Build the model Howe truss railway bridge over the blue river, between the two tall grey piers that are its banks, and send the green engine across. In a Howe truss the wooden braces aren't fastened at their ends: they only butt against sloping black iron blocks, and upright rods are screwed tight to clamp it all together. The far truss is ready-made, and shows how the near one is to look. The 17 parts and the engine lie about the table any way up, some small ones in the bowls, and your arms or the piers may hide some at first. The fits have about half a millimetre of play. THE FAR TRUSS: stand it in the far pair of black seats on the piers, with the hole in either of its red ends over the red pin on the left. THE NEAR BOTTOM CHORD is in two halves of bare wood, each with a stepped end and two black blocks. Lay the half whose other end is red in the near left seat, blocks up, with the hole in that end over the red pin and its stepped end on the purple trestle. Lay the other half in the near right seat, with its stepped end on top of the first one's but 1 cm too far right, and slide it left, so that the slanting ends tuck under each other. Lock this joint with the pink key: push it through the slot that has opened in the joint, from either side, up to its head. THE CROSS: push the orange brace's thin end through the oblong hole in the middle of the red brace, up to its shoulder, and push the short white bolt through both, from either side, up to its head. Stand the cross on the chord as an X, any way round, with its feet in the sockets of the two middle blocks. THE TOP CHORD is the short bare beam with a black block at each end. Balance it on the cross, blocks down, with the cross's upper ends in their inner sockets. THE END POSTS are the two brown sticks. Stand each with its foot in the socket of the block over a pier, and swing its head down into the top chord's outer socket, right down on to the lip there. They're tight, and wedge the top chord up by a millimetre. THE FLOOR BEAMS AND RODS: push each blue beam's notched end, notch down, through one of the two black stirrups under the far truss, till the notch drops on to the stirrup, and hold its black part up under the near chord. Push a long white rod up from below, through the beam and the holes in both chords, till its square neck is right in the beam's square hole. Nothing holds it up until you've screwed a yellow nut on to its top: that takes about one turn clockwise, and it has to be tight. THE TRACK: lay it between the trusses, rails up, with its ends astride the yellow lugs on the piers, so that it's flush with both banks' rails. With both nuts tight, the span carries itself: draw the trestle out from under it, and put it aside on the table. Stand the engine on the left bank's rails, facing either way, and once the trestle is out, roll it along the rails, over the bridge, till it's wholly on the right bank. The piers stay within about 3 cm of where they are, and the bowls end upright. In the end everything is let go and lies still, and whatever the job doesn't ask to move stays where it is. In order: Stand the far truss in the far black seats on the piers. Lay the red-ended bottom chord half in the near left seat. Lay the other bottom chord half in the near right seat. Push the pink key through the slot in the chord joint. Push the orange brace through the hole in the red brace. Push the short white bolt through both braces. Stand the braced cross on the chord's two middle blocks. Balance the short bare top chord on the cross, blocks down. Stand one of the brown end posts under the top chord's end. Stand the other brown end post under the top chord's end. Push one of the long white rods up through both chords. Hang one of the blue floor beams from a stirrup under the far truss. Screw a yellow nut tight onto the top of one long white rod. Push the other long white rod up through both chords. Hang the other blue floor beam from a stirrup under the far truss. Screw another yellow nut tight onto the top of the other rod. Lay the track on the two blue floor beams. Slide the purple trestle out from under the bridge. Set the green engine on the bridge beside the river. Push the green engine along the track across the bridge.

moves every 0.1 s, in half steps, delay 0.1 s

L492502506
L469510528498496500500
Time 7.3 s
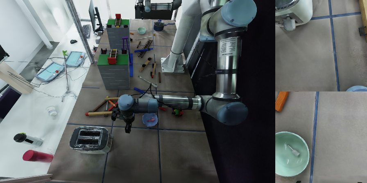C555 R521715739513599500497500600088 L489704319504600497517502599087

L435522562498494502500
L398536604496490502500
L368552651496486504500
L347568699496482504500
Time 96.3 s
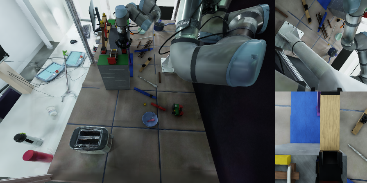C555 R472662469498600502600502503031 L583562430505562578445436554038

R502516502
R502516502
R502514500
R502512500
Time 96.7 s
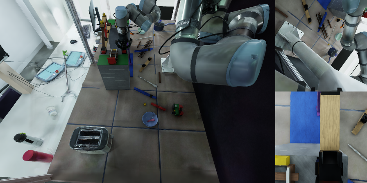C555 R472663469498600502600502503031 L583562430505562578445436554038

R502510500
R502510502
R500508502
R500508502
R500506502
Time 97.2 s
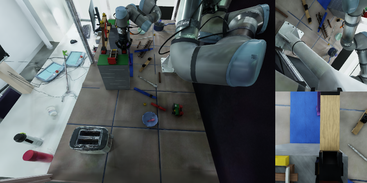C555 R472664469498600502600502503031 L583562430505562578445436554038

R500504500
hold
hold
R500500500500500500514
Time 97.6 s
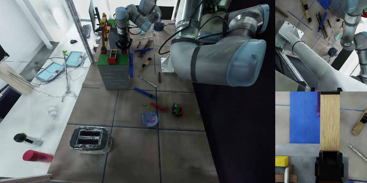C555 R472664469498600502600502503031 L583562430505562578445436554038

R500500502500500500513
R500500502500500500513
R500500502500500500513
R500500502500500500513
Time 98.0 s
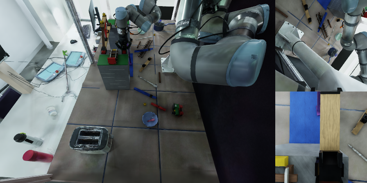C555 R472664469498600502600502503037 L583562430505562578445436554038

R502496498
R502494498
R502496498
hold
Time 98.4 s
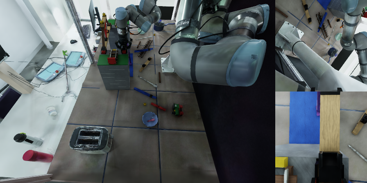C555 R472664470498600502600502503044 L583562430505562578445436554038

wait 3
R500488500
R500476500
R500474500
R500464498
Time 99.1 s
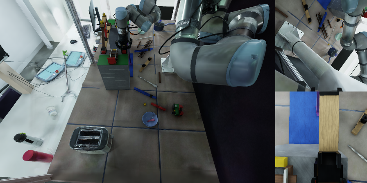C555 R472663469498600502600502503044 L583562430505562578445436554038

R496456498
R496452498
R496458500
R498458500
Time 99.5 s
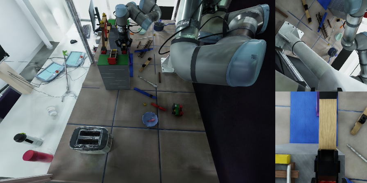C555 R472659469498600502600502503044 L583562430505562578445436554038

R498456500
R498452500
R498458500
R498468500
